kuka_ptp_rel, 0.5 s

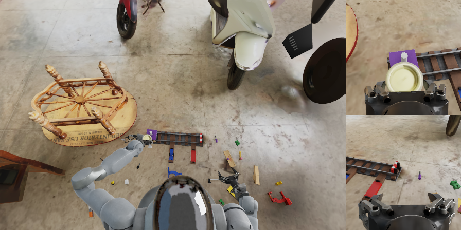R joints -107 78 56 114 8 -14 -33, 297 -338 240, 78 20 -59, 24 -97 -1, 97. L joints 18 -40 46 -85 -87 27 -27, 547 242 168, 50 -10 -86, -19 -98 1, 77. Camera 46 17 1541, 47 1 -88, 0 -100 -1

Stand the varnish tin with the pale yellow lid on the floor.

L: PTP_REL {A1 -0.14, A2 2.60, A3 3.37, A4 7.22, A5 1.40, A6 -4.21, A7 8.58}
L: GRIP(35.9)
